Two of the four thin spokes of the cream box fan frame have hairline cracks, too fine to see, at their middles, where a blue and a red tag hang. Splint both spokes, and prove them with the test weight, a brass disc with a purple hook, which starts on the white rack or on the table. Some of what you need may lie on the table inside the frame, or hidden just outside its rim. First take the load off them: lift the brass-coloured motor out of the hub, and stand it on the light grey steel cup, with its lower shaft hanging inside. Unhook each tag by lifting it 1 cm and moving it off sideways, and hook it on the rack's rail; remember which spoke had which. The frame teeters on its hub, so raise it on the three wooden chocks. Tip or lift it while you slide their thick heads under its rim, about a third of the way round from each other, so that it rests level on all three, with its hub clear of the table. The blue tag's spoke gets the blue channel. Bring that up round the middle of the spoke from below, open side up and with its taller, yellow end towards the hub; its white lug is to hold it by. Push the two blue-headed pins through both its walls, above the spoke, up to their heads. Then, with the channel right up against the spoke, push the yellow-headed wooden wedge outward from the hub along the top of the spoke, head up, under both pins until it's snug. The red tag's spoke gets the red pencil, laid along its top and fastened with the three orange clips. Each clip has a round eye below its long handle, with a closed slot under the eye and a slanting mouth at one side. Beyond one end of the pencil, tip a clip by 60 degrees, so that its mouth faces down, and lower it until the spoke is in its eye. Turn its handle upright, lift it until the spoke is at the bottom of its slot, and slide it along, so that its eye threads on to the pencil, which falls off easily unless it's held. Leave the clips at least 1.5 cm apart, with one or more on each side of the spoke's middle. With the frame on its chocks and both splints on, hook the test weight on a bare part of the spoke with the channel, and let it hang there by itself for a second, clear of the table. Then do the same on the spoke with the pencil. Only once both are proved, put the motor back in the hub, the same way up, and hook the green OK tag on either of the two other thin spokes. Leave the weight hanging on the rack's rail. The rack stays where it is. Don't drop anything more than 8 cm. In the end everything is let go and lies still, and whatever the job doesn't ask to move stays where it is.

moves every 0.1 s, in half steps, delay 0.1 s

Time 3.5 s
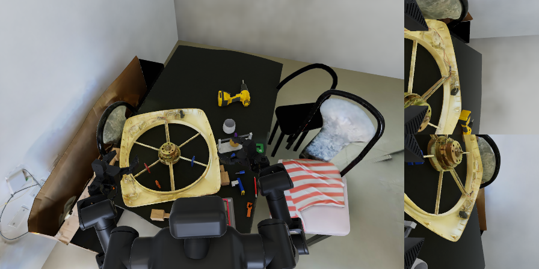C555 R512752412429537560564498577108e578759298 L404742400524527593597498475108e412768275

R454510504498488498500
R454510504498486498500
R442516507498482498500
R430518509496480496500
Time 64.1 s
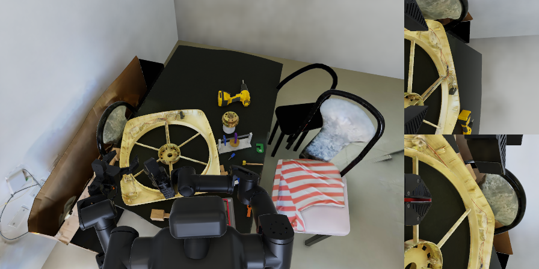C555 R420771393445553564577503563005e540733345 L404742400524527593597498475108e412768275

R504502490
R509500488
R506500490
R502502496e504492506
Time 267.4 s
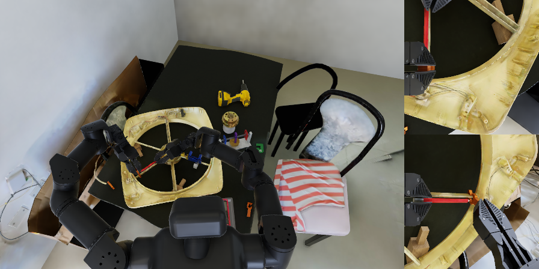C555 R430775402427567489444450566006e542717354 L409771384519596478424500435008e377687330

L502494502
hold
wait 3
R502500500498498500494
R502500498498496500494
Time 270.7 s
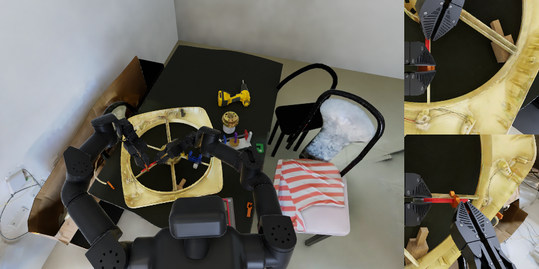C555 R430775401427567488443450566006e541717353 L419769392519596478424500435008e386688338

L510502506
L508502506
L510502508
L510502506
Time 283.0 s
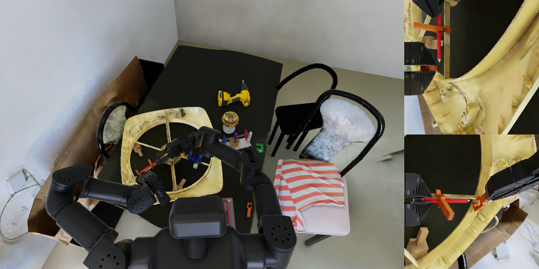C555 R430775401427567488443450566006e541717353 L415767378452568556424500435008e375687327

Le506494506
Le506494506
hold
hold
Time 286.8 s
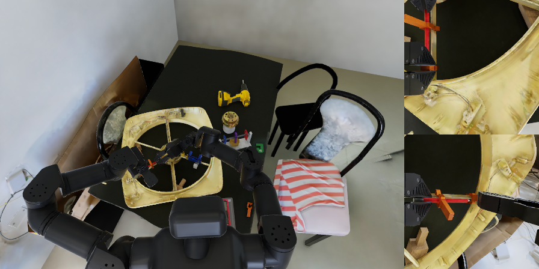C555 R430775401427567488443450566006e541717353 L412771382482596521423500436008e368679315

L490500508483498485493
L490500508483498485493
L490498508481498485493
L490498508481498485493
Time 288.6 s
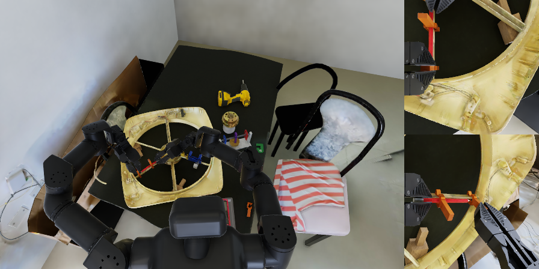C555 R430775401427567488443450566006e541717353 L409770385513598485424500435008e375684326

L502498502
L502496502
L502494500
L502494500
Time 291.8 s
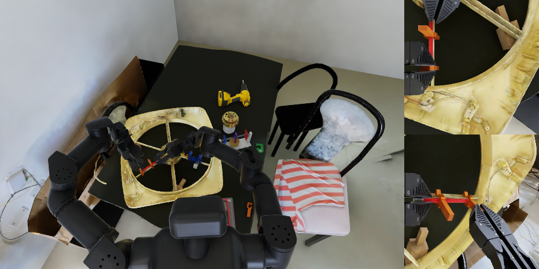C555 R430775401427567488443450566006e541717353 L412768387513598483424499435008e378683330

L514500511
L514502511
L512502511
L512502509
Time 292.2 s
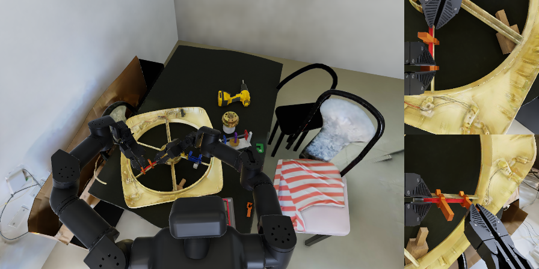C555 R430775401427567488443450566006e541717353 L415768389513598484424499435008e380683331

L510500508
L512500509
L512502509
L512502509
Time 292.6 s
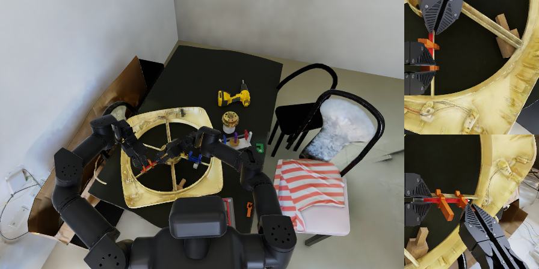C555 R430775401427567488443450566006e541717353 L417768391513598484424499435008e381684333

L512502509
L514500509
L512500507
L506502504
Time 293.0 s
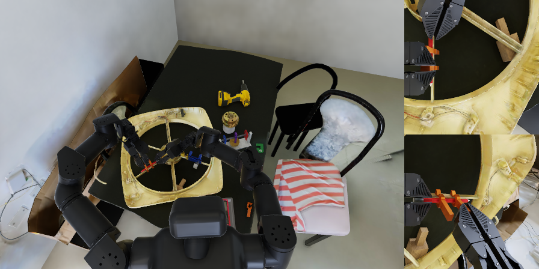C555 R430775401427567488443450566006e541717353 L418768392513598484424499435008e383684334

L504502502
hold
hold
hold
R500502500486500491494 L502500500498500498514
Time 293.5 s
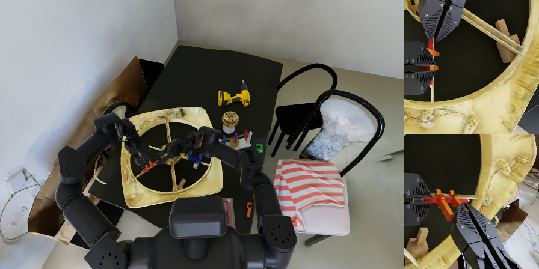C555 R430775401427567488443450566006e539716353 L419768392513598484424499435008e383684335

R500504500473500483494 L502500500498500498507
R498500504485500487494 L500502500500500500505
R498500506
L496488502
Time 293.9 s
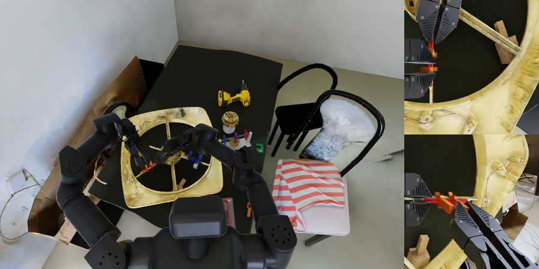C555 R430775401432571480440462571006e533715353 L419768392514598483424500435015e383684335

L494480504
L494476506
L494482504
L496484504
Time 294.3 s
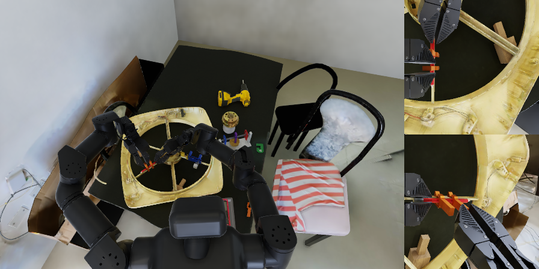C555 R430775401432571480440462571006e533715353 L419765393514598483424500435015e383683335

L496484504
L494484506
L494484504
L496490504
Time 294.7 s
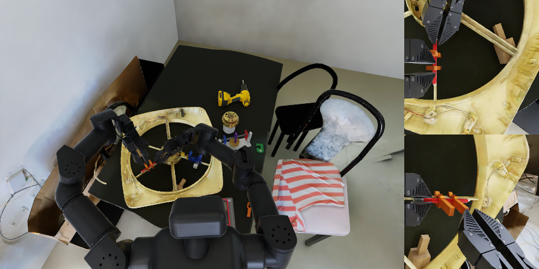C555 R430775401432571480440462571006e533715353 L418762393514598483424500435015e383682335

L498496502
hold
hold
hold
R500500500500500500540
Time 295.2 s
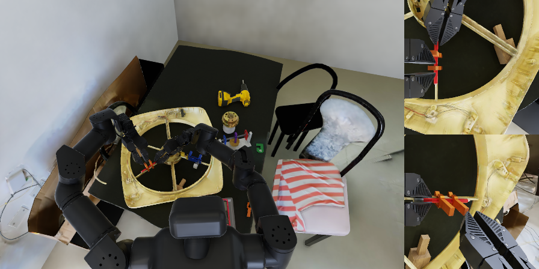C555 R430775401432571480440462571006e533715353 L418761394514598483424500435015e383682335

R500500500500500500540
R500500500500500500534
R500500500500500500516
R500498500500500500505
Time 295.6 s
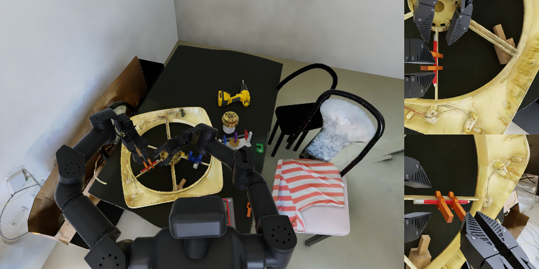C555 R430776401432571480440463571044e533715353 L418761394514598483424500435015e383682335

hold
hold
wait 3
R510490502
R520480505
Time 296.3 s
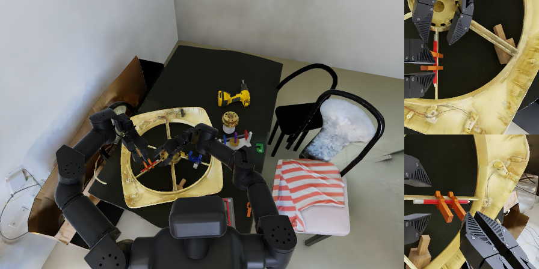C555 R431775401433571480440463571044e536714353 L418761394514598483424500435015e383682335

R540470498502498498500
R555464486504496494500
R557466485504494494500
R555474476506494494500
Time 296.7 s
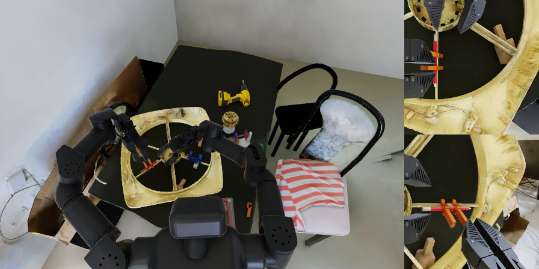C555 R440769400435574480437463569044e548711355 L418761394514598483424500435015e383682335

R561482471506494490500
R566484467506492490500
R541488480504494494500
R543496480504494494500
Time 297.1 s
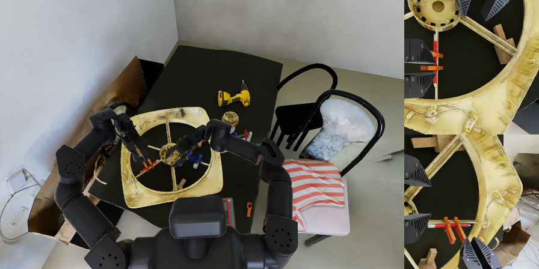C555 R451766394440577480433465565044e561706356 L418761394514598483424500435015e383682335

R555498472506492490500
R567496471507494488500
R541496480504496494500
R543498478504494494500
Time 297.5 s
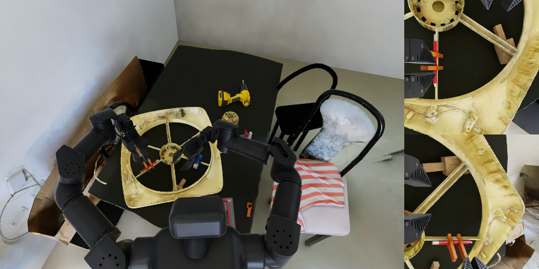C555 R462765389446582481428467561044e571703354 L418761394514598483424500435015e383682335

R557500473506492492500
R567498471506494490500
R543500480504496492500
R541500478504494492500
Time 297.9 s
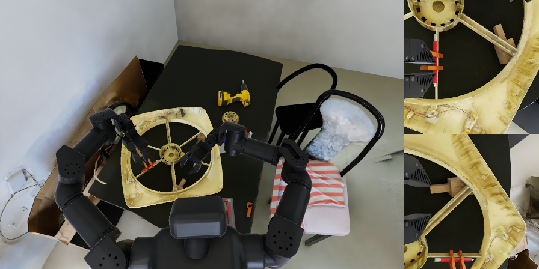C555 R473765384452586482423469556044e580700351 L418761394514598483424500435015e383682335

R555502472506494492500
R567500471506494490500
R543500480504496494500
R541498480504494494500
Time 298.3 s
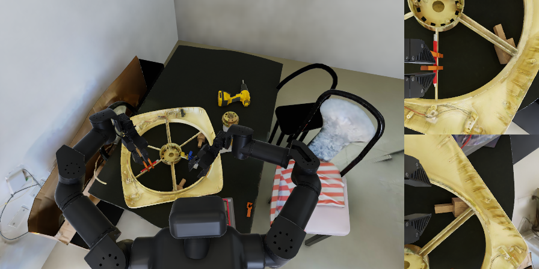C555 R483765379457589483419471552044e588697347 L418761394514598483424500435015e383682335

R555500472506492490500
R565500469506492490500
R541500480504496494500
R541500480504496494500
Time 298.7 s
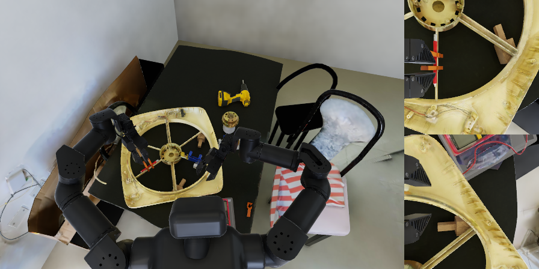C555 R494766374464592484416475547044e595695342 L418761394514598483424500435015e383682335

R555500470504494492500
R568500467506492490500
R541500480504494494500
R539498480504496494500
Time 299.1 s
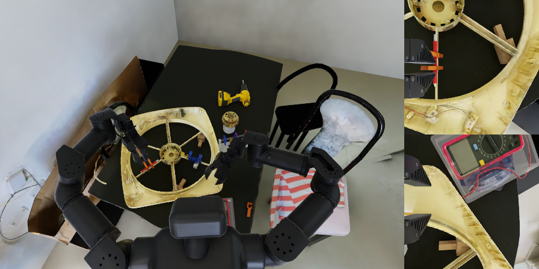C555 R505766368469594486412478543044e602694336 L418761394514598483424500435015e383682335

R555500472506494490500
R566500467506492490500
R541500478504494494500
R541502480504496494500
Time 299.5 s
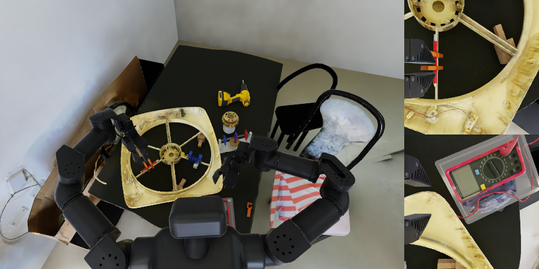C555 R514766364475596488410482539044e608693330 L418761394514598483424500435015e383682335

R555504472504494492500
R566504467504492490500
R541502480504494494500
R539510480504494494500
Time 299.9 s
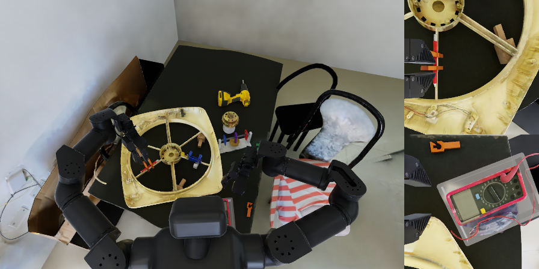C555 R526766358482598491407486534044e614692321 L418761394514598483424500435015e383682335

R553518474506494490500
R562522467507494488500
R537514478502494494500
R535522480502494494500
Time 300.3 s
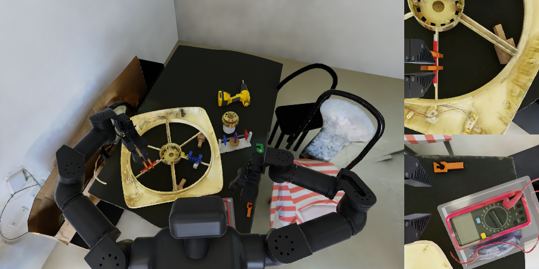C555 R536770353488599494405491529044e618693313 L418761394514598483424500435015e383682335

R547536478504494490500
R551540470504494490500
R533528477502496494500
R523526483500496496500
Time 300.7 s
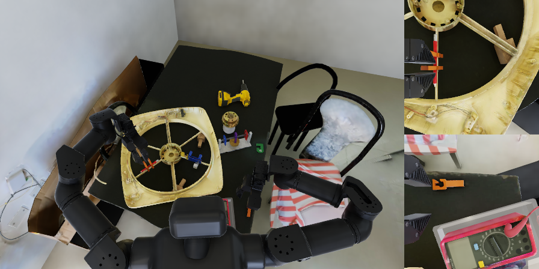C555 R545776350495600498403496525044e620694308 L418761394514598483424500435015e383682335

R519528487502496496500
R519528487502496496500
R515524487
R513520489500498498500
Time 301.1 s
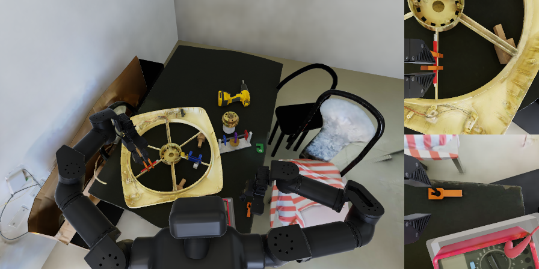C555 R549781348498600500403498523044e621695305 L418761394514598483424500435015e383682335

R510516492
R506512492500498498500
R506512494
R506512492500498498500
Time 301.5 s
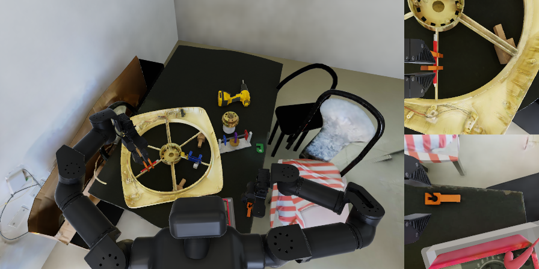C555 R550784347500600500402500522044e621695303 L418761394514598483424500435015e383682335

R508514492
R504508494
R502504496
hold
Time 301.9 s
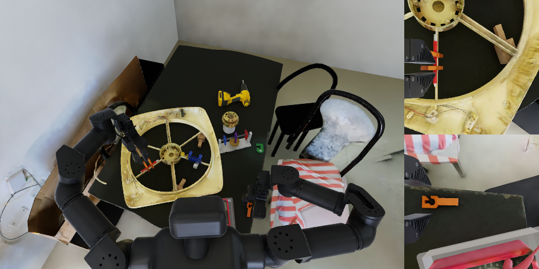C555 R552785346500600500402500521044e621696303 L418761394514598483424500435015e383682335

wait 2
R500506500
R500508500
R498512500
R498514500
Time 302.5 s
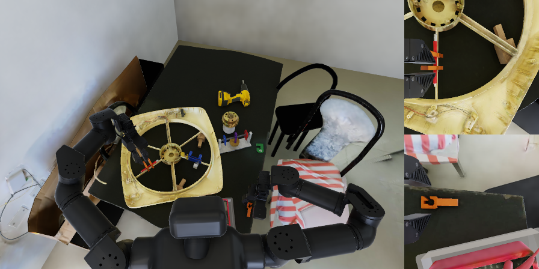C555 R552786346500600500402500521044e621696303 L418761394514598483424500435015e383682335

R498512500
R498512500
R498514500
R498514500
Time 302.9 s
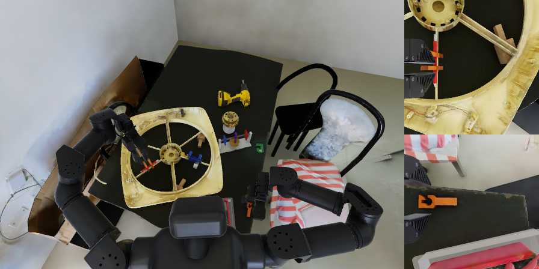C555 R551789346500600500402500521044e621696304 L418761394514598483424500435015e383682335

R498514500
R498514500
R500512500
R500512500
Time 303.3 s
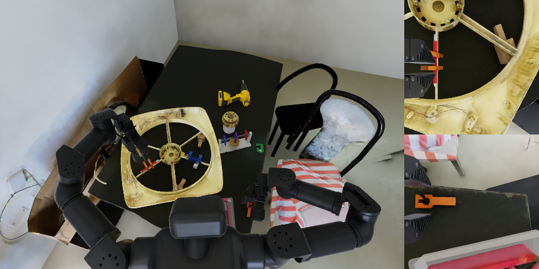C555 R551792346500600500402500521044e621697305 L418761394514598483424500435015e383682335

R498514500
R498512500
R498514500
R498516502
